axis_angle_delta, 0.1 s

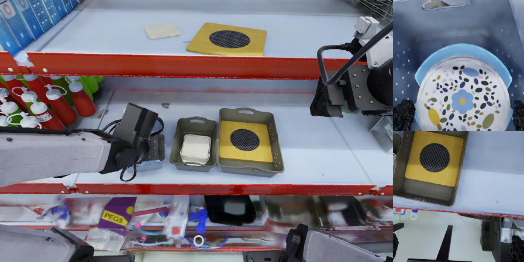R 191 -272 309, 49 1 -87, 1 -100 -1, 94. L 313 132 59, 67 3 -74, 4 -100 0, 85. Camera -82 -1 548, 68 -4 -73, -3 -100 2

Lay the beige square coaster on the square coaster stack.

right position: 0.0 0.0 0.0
left position: -0.4 0.0 0.8; rotation: -0.01 0.96 0.27 0.1; gripper: 9.2
